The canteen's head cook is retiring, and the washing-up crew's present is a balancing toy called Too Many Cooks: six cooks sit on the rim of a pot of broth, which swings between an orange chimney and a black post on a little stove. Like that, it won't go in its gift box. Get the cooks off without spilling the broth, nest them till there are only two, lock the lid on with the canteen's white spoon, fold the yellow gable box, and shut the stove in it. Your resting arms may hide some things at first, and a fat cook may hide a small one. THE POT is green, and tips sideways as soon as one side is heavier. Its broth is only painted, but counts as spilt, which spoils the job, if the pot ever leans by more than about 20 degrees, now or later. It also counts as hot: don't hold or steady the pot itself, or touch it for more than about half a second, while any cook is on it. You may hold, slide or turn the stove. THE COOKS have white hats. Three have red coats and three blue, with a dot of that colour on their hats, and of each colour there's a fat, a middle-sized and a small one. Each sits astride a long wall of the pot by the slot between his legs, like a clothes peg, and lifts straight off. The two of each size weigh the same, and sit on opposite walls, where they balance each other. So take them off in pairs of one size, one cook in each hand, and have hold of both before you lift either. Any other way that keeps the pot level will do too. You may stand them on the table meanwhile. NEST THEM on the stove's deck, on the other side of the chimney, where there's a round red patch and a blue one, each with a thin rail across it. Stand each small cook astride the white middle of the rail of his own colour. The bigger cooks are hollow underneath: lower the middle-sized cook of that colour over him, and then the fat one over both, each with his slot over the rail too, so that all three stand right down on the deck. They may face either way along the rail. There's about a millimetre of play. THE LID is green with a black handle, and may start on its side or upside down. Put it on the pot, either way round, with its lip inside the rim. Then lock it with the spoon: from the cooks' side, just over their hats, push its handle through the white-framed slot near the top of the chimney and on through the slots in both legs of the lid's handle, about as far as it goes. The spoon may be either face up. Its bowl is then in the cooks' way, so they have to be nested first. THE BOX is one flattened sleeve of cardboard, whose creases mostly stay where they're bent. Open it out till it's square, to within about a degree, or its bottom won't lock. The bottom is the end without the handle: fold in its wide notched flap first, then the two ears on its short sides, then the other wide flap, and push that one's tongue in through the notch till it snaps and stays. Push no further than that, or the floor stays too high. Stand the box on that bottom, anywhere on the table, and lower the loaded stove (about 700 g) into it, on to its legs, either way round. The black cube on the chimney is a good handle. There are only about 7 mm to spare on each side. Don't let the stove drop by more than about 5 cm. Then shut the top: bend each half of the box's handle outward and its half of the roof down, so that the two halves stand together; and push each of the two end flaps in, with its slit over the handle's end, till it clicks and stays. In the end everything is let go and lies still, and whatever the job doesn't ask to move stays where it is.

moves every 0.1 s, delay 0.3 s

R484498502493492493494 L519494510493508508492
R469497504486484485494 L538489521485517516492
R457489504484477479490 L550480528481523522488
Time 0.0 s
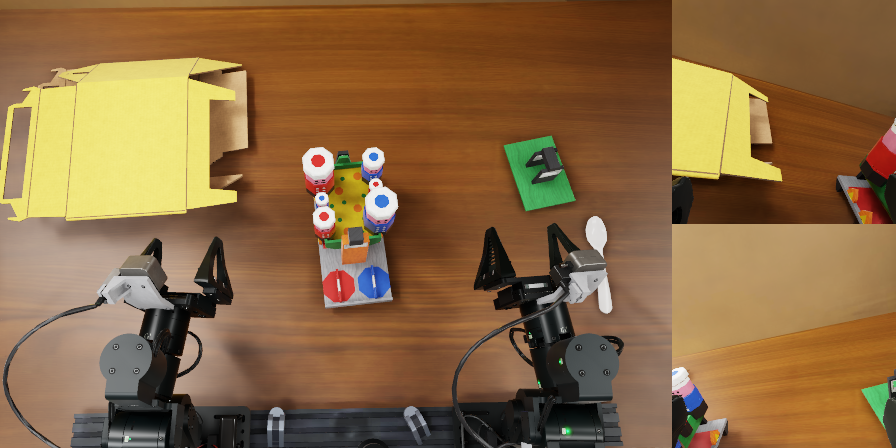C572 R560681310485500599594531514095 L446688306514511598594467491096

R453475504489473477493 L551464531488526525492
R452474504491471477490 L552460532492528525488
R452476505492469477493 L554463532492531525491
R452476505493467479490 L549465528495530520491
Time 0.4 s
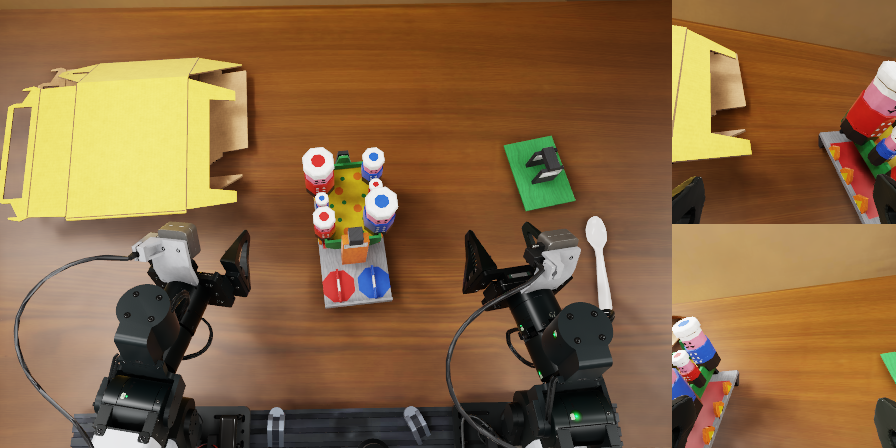C572 R551685311472524593595523522086 L458690311529536589595476479083

R451475505494465480493 L545466525499528516495
R455475505497467484493 L536469518502523511495
R460476505500470488500 L530472515503519507500
R469479504501477493500 L522477510503514504500
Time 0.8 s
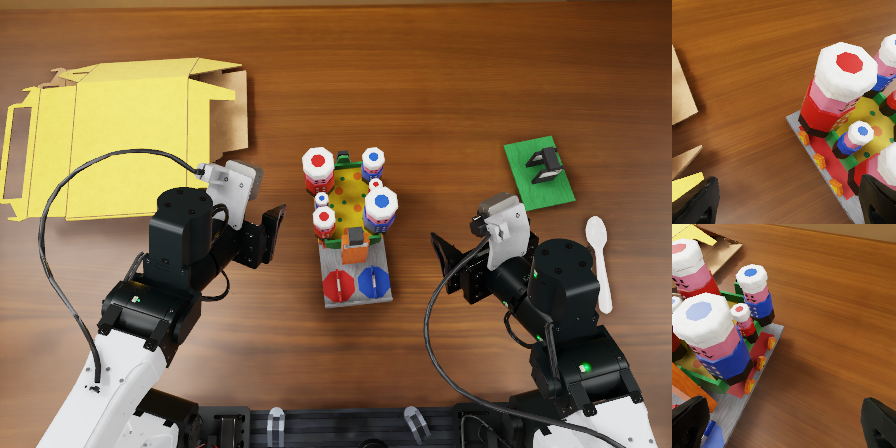C572 R535683312452553570585509552071 L474684321540563567588493454069

R475479503503481496500 L518480507503511502500
R481481502504486498500 L514482505504509501500
R485483502504490499500 L511483504505507500500
R489484502504493500500 L510483504505505499500
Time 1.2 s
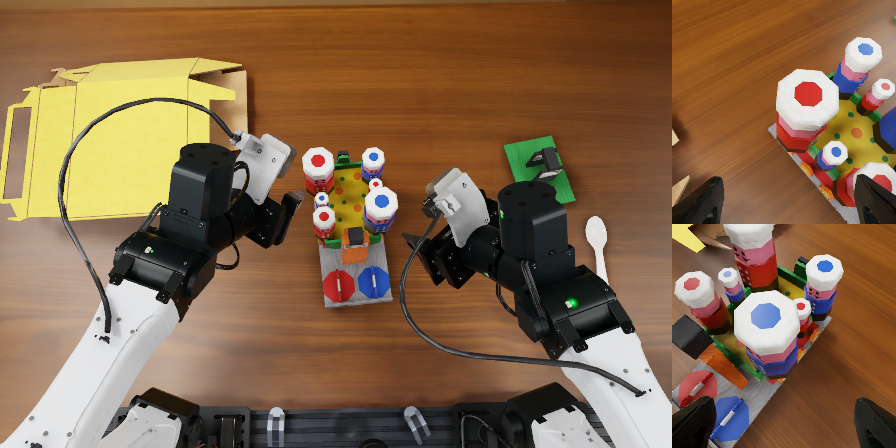C572 R526682313445564553572505569068 L479681324543568560582497443066

R492484503504495501500 L509484503504504499500
R493485502503496502500 L509484503504504498500
R493485502503496502500 L507487503503503499500
R493485503503497502500 L504493501
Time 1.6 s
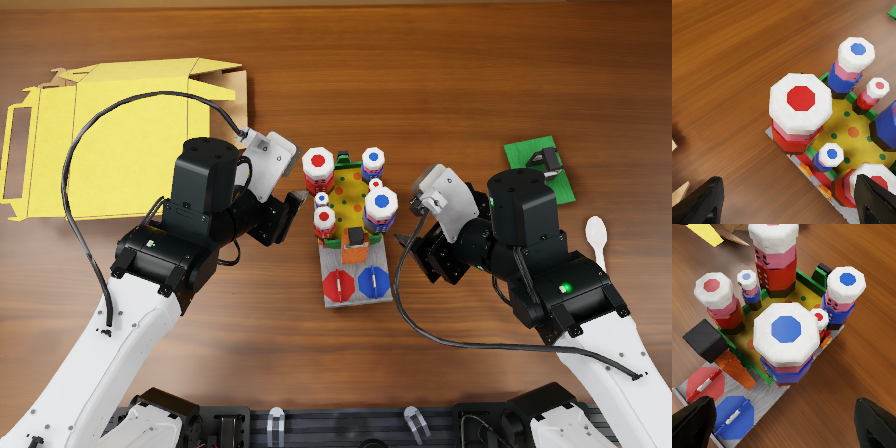C572 R523681313443566549567502575068 L480680325545568559580499440066

R494485503503497502500 L503497501
R495489502503497502500
R497494500
R498498500
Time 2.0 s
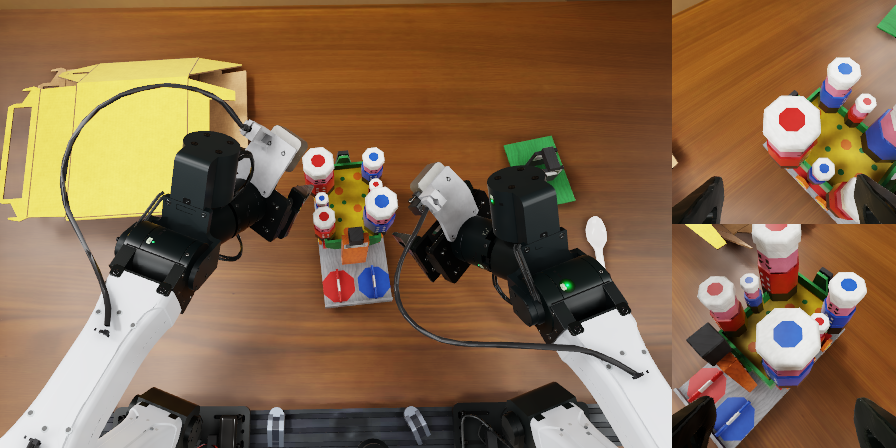C572 R523679314442565549566502575068 L482677325547566559578500438066

R499498501
hold
hold
hold
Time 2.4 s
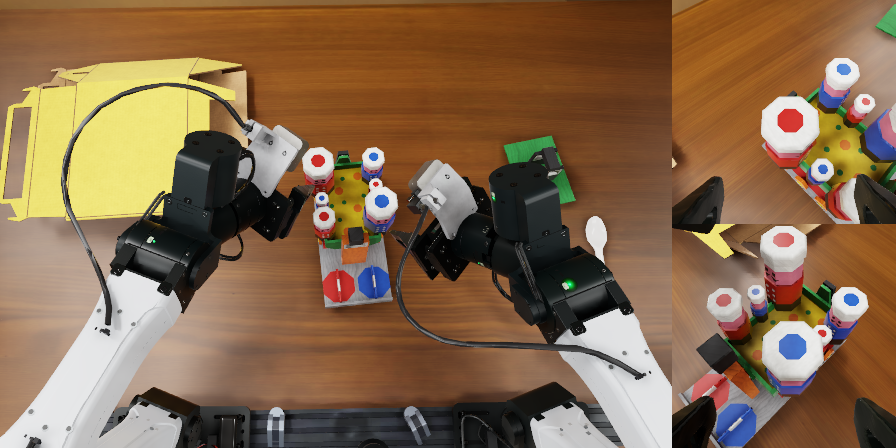C572 R522678314440564548564502577068 L482677325547566559578500438066

hold
R496508502499501499500 L504504505
R492516504498500499500 L509508510
R490520506497501499500 L513511514
R492523506496502498500 L512511514
R497522503496503498500 L506506511
R499523502496504498500 L504505511501497500500
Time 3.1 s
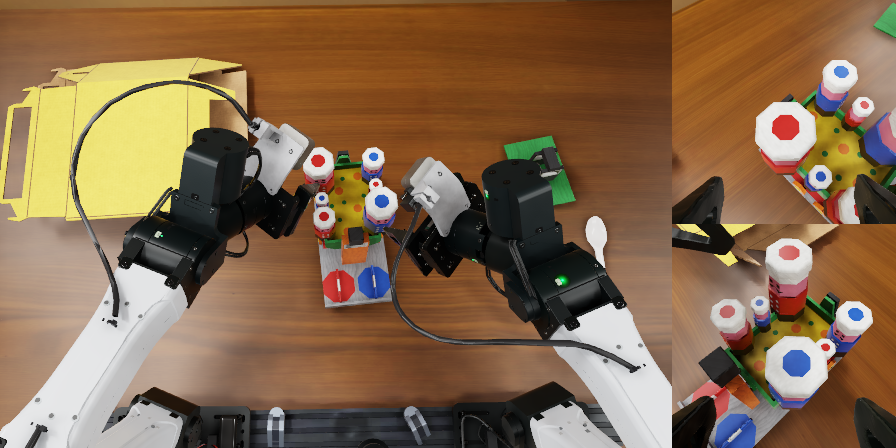C572 R518677316438562548561501579068 L485680327548566557577500436066

R500523502496504498500 L504503511502497500500
R500524501495504497500 L504504511502497500500
R501524501494504497500 L503505509501497500500
R502518501496504497500 L500503507501497500500
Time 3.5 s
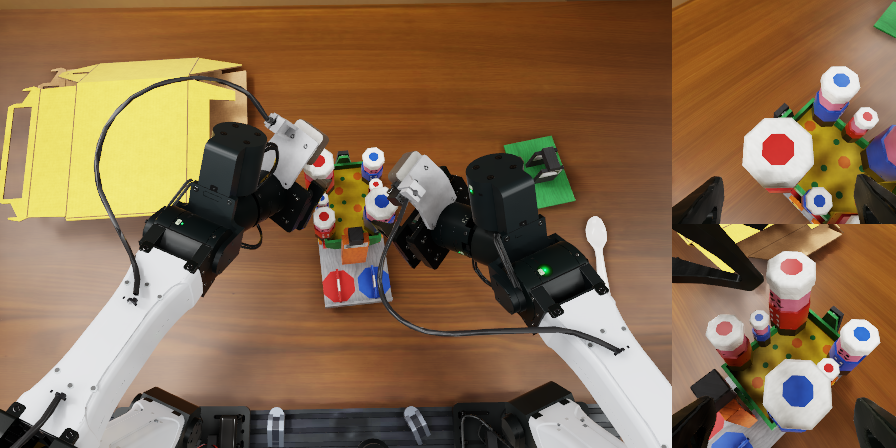C572 R515678318437560548561500580068 L488682330549566557576500436066

R504513501497504498500 L499501505
R504508501498503499500 L498499504
R504507501498503499500 L498499503
R504507501498503499500 L498499503
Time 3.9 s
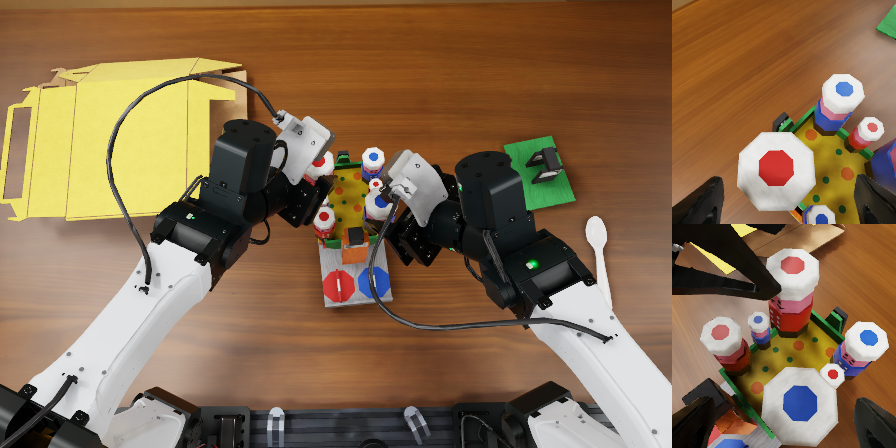C572 R513681319437561548561500580068 L490684332549566558576500436066

R504507501498503499500 L498499504
R504507501498503499500 L497500503
R504507501498503499500 L498500502
R504507501498503499500
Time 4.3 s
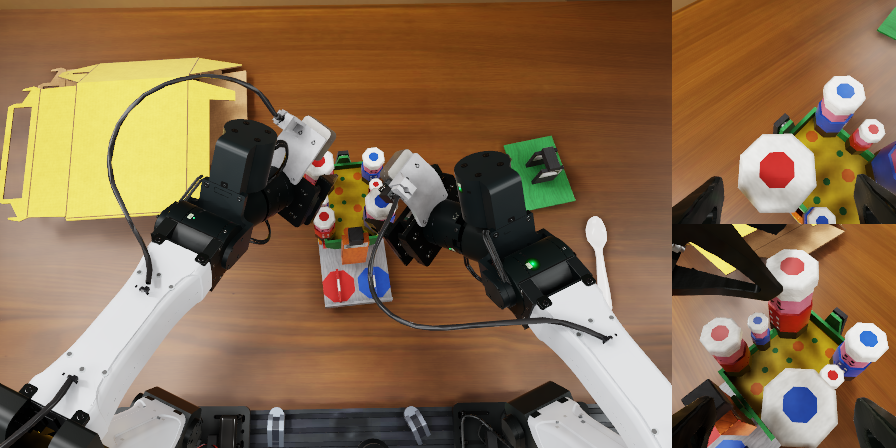C572 R513681319437561548561500580068 L490683332548565559577501436066

R504506500498503499500
R503506500
R503505499
R502505499
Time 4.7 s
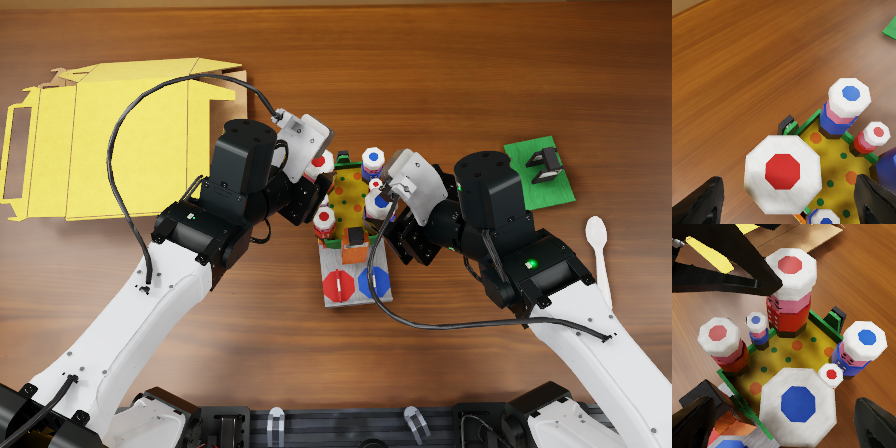C572 R514681319438562548562501579068 L489683333547565559578501437066

R501504498
R500503498
hold
hold
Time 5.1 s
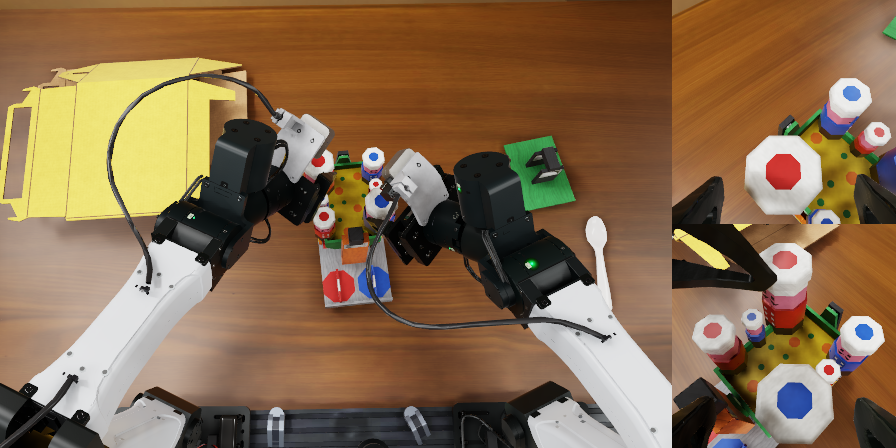C572 R514682319439562549563501578068 L489683333547565559578501437066

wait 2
R499503502 L500509499498500501500
R499507503 L500517499497500501500
R499507503 L499518499497500502500
R498509503 L499519498497500502500
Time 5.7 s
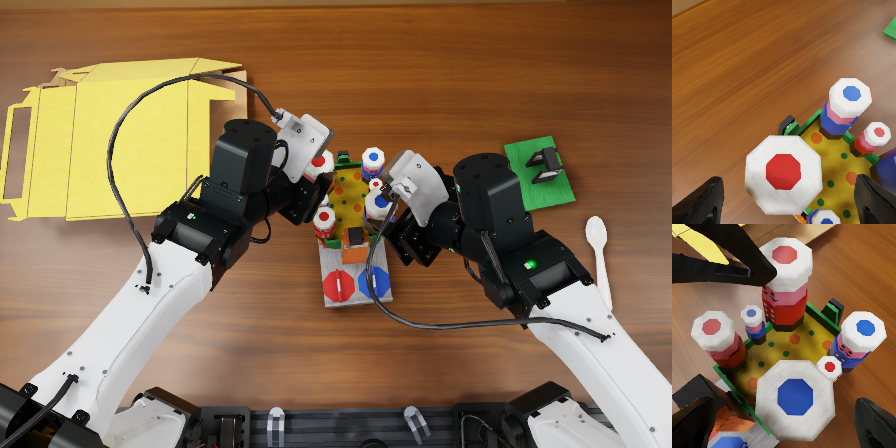C572 R514682319439563549563501578068 L489683333547565559578501437066

R497509505 L500521498497500502500
R497511505 L500523499497500502500
R497512504 L499526497496500502500
R498509503 L498525495496500502500
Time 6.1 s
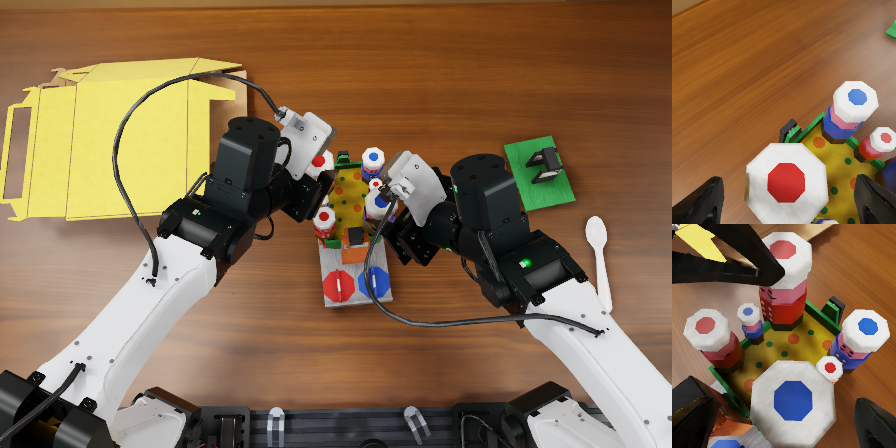C572 R514684320439562549563501578068 L490685335547565560578501437066

R499505502 L498519494496500502500
R499502501 L498513495497500502500
L499508496
L499506497498500501500
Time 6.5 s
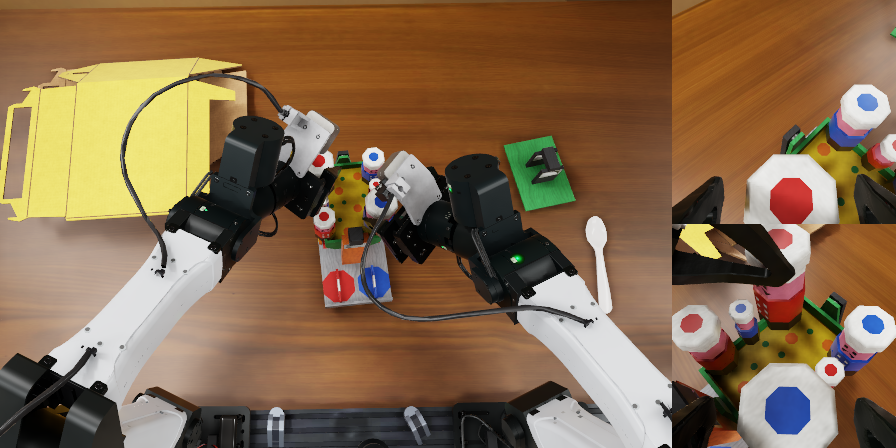C572 R513688321439563548563501578068 L491687336547564560578501438066

L499506497
L500505497
L499505497
L499505497
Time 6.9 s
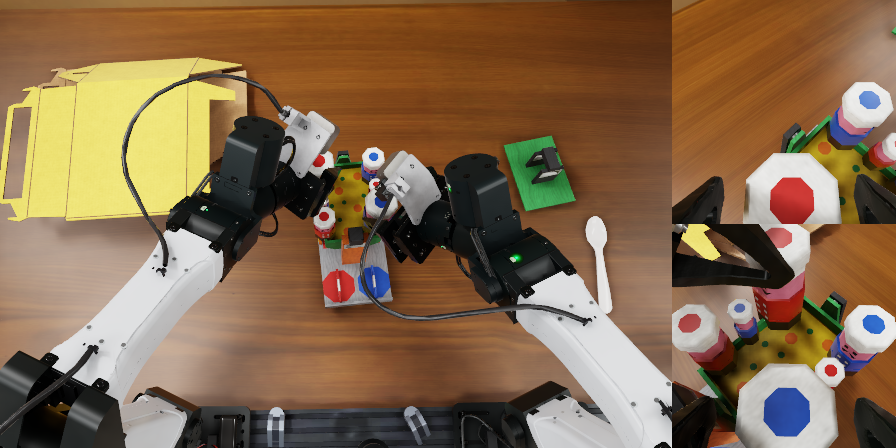C572 R513688322439563548563501578068 L491688336547565560578501438066

L500505497
L500505497
L499505497
L499505497
L499505497
L500504498
L500504498
L500503498
L500503498
L500503498
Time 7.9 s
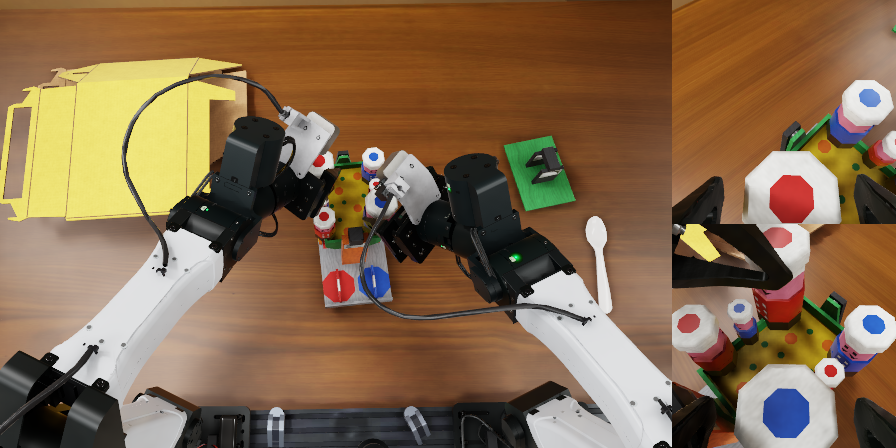C572 R513688322439563549563501578068 L491688336547565559578501438066

L500503499
L500503499
L500502499
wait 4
R500500500500500500469 L500500500500500500471
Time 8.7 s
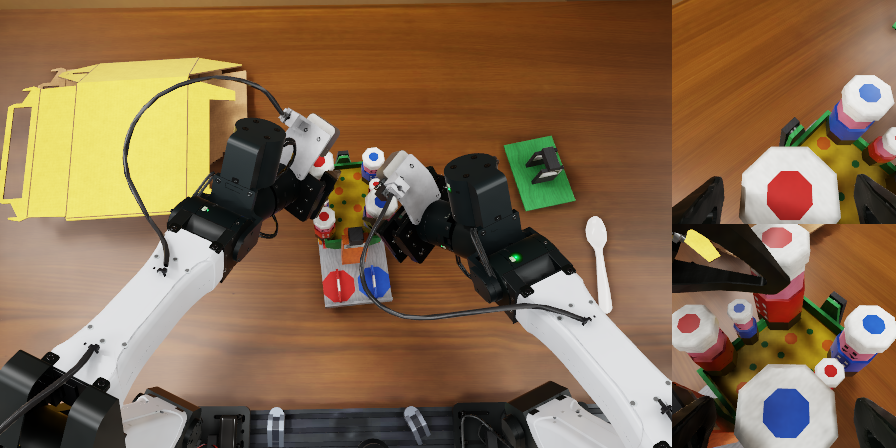C572 R513688322439563549563501578068 L491689336547566559578501438066

R500500500500500500469 L500500500500500500471
R500500500500500500485 L500500500500500500486
R500500500500500500493 L500500500500500500493
R500500500500500500493 L500500500500500500493
R500500500500500500493 L500500500500500500493
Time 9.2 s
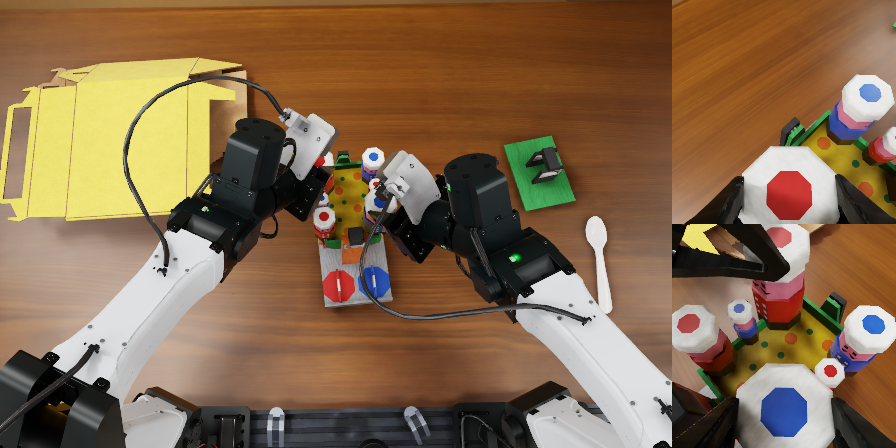C572 R513688322439563549563501578044 L491689336547566559578501438044

R499490502502500501490 L501489502503500499490
R498480504505500502490 L502478504505500498490
R498477504505500502490 L501476504505500498490
R499474504505500502490 L501473504505500498490
R499470504505500502490 L502469504505500498490
R498467504505500502490 L502464505506500497490
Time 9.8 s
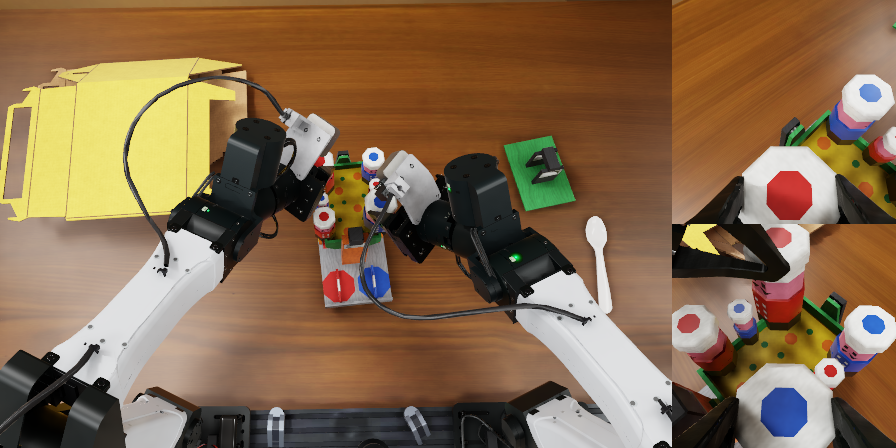C572 R513688322439563549563501578044 L491689336546566559578501438044

R498463504506500503490 L501459506507500497490
R498461505506500503490 L501455507508500497490
R498460504507500503490 L501451507509500496490
R497459504507500503490 L501449508510500496490
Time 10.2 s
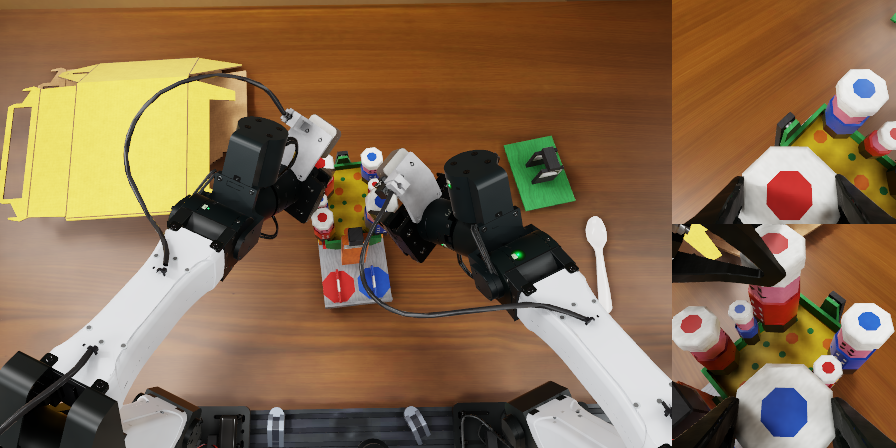C572 R513686321440564547563502577044 L491689334546569557578500437044

R498459504507500503490 L501448508510500496490
R498460504507500503490 L501449508510500496490
R516463508507501503490 L481458505508499497490
R534467511507502503490 L461467502507497498490
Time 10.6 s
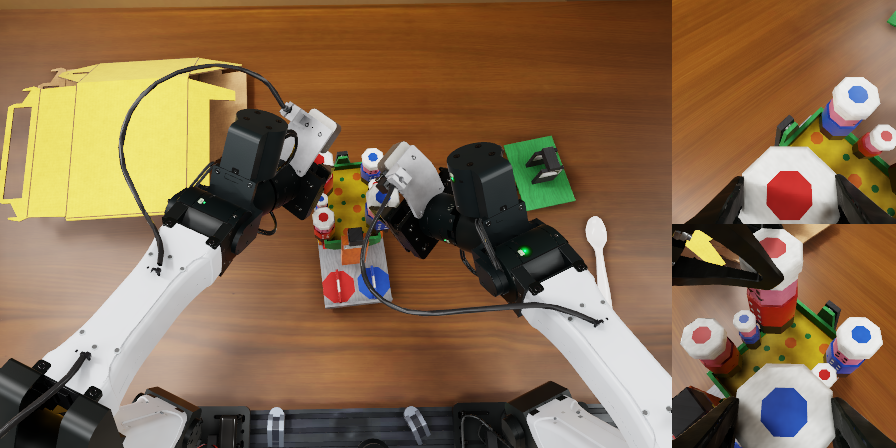C572 R513681321440564547563502577044 L491684334545569556578500437044

R541474513507501502490 L454471501508498498490
R535478512507498502490 L457477498508500498490
R521494515505495502490 L471502493505504498490
R512508520504494502490 L481521491504505498490
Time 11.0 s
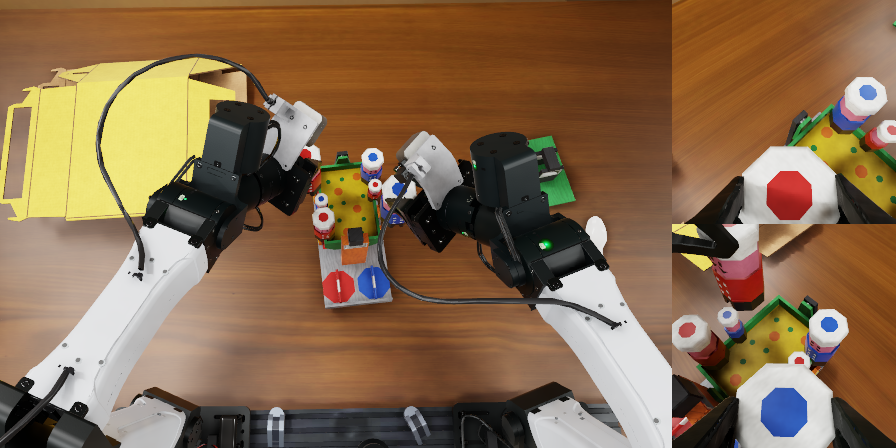C572 R523679324443565550568503573044 L481679335543568559581500441044

R505520528504494502490 L489536492503505499490
R503528530502495502490 L492541493502504499490
R501533524501496501490 L495532497503503499490
R500533520500496501490 L496527499502503499490
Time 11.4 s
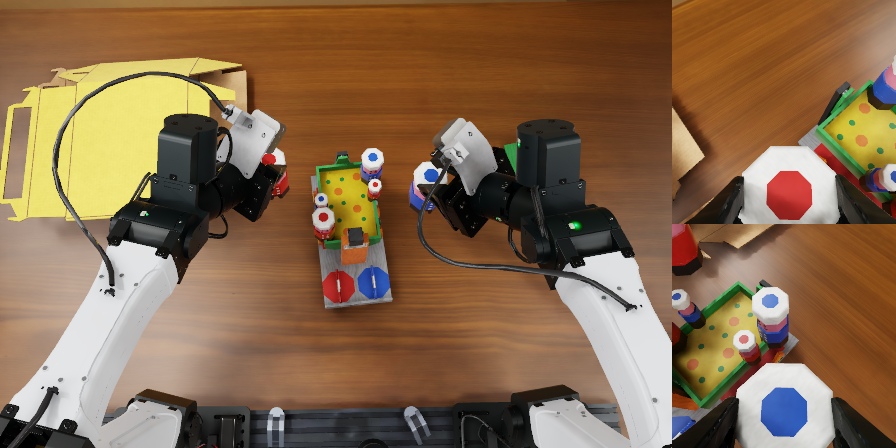C572 R530682330443564551568502574044 L473687333543568559581501441044

R500528511500497501490 L497520500502502499490
R500524506501497502490 L498516502502502498490
R499520501501497502490 L499508503502502498490
R499518499500498502490 L498504503502502498490
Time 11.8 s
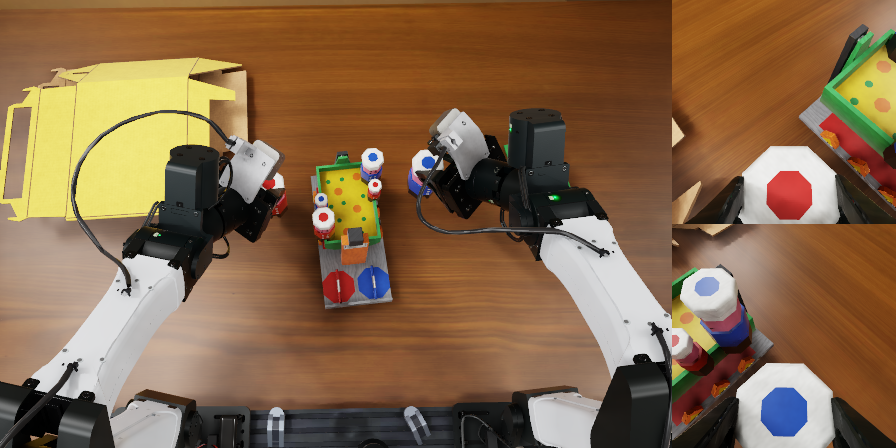C572 R531694339442564550566501575044 L472700331543568559580501440044

R499512498 L502497502503503498490
R499507499 L506494501503504498490
R495501499501497502490 L506493501503504499490
R491498497501496502490 L504493502503503499490
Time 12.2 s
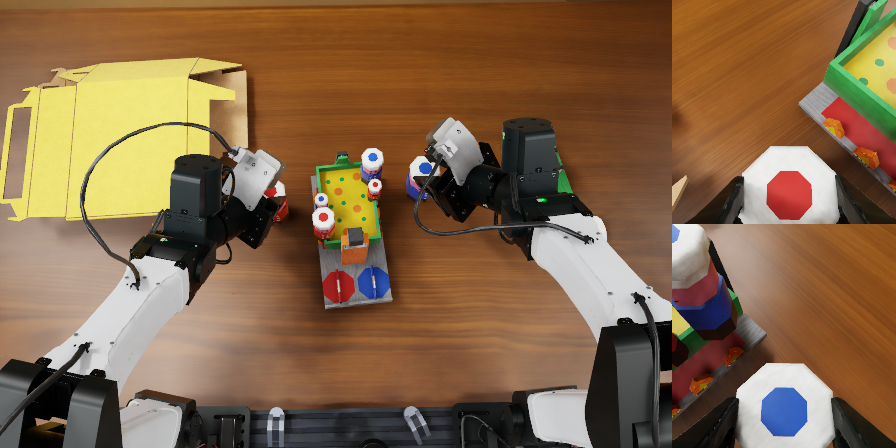C572 R531703340441564550566502575044 L472706330544568558580500440044

R491497497501496502490 L503493503503503499490
R493496498501497502490 L503493503503503498490
R494496498501497502490 L503492503503503498490
R494496498501497502490 L503492502503503498490
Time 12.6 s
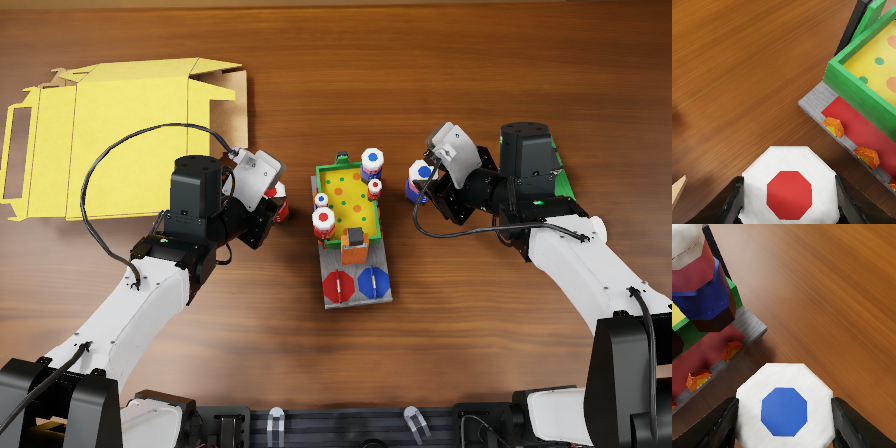C572 R531704340441564550566502575044 L472706330544569558580500440044

R494496498501497502490 L502493502503502499490
R494496498501497502490 L501493503
R494496499501497501490 L500494502
R496497499 L500495502
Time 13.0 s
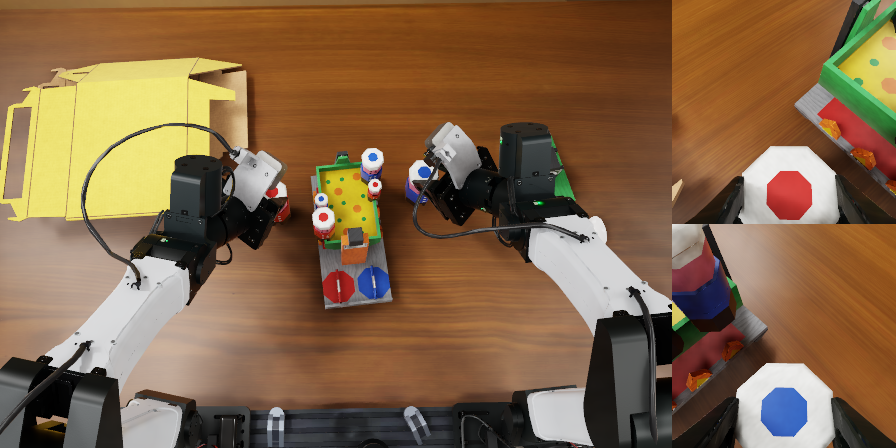C572 R531704340441564550565502576044 L473706330546568558578500438044

R498497500 L500495502
R500497501 L500496502
R500498501 L500495502
R500498501 L500496502
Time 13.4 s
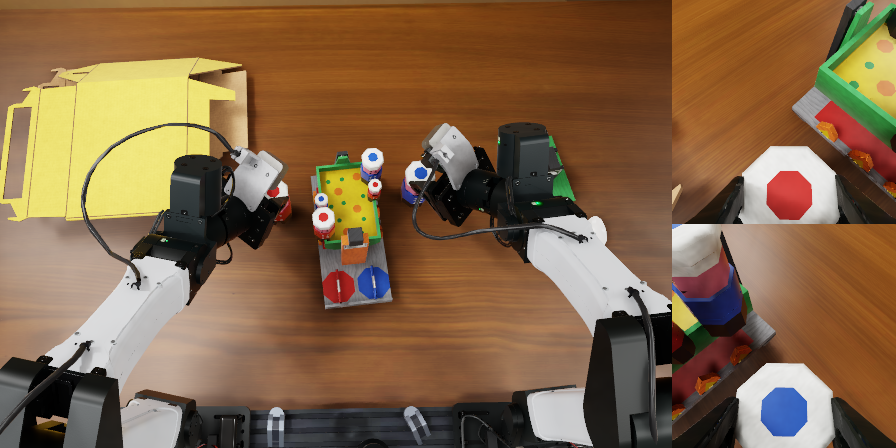C572 R530704339439563548564502577044 L473705330546567558578500437044

R500498501 L500496501
R500498501 L500496501
R500498501 L500496502
R500498501 L500498502
R500498501 L500498501
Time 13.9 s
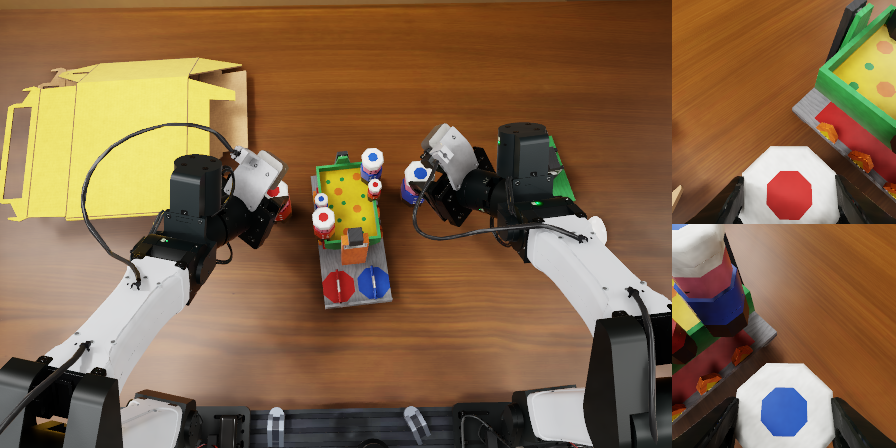C572 R530704339439563548563502577044 L473705331546567558578500437044

R501498501 L500499501
R501498501 L499499502
R501498502 L499499502
R501497502
R501497502
R500497502
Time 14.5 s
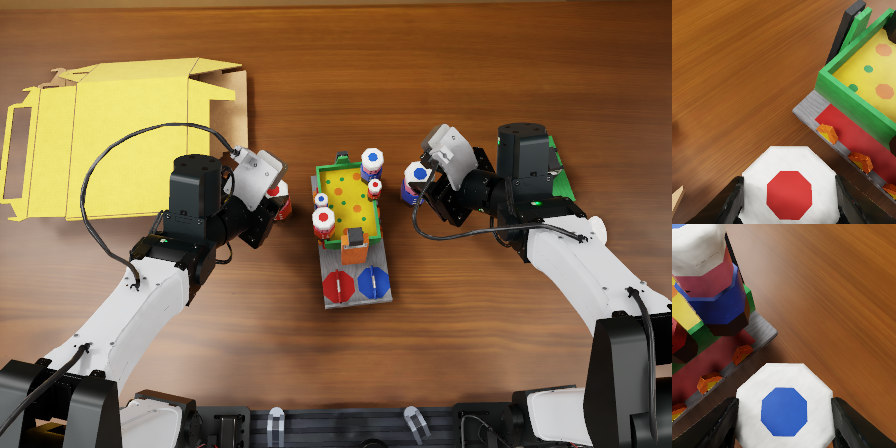C572 R530704339439563548563502577044 L473705331546567558578501437044

R500497502
R500497502
R500500502 L500501501
R500503502 L500504501
R500506501 L500507500
R501509500 L499512498
R501513498 L499516496
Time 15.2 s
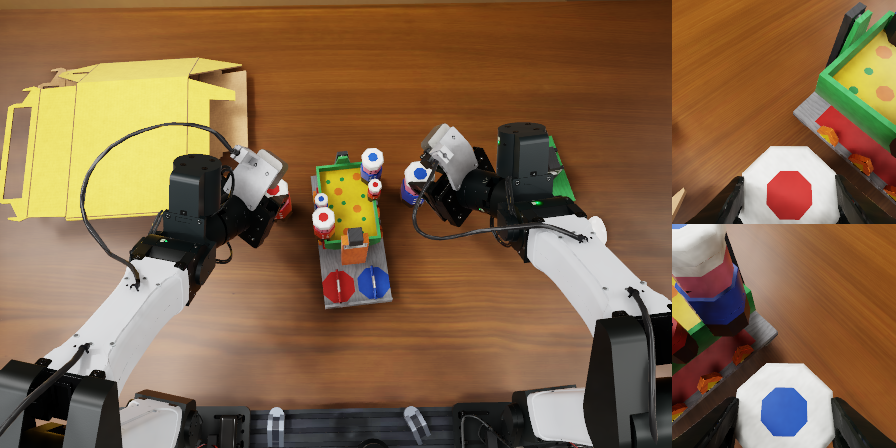C572 R530704339439563548563502577044 L473704331547565559578502437044

R501517496 L498521493496499500490
R501521495496500500490 L498525491495499501490
R501524493495500500490 L497530489493499501490
R501523491495500500490 L497530487492499501490
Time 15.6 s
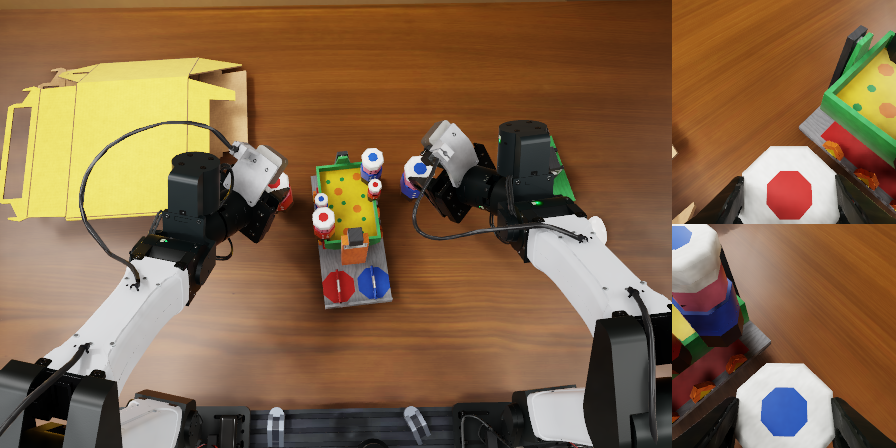C572 R529702341439560551563499577044 L474702334547562563578504437044

R502521490495500500490 L497528488492499501490
R502519490495500500490 L497524488493499501490
R502519490495500500490 L497523489493499501490
R501519490495500500490 L497523488493500502490
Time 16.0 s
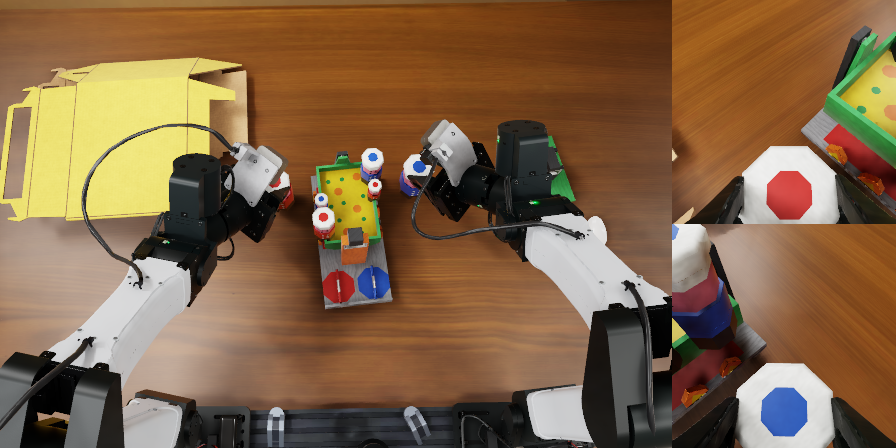C572 R529704342439560551563499577044 L474703334547562563578504438044

R501519490495500500490 L497524488493500502490
R501515492495500500490 L498520490494500501490
R500508496 L499512494497500501490
R500502498 L499504498
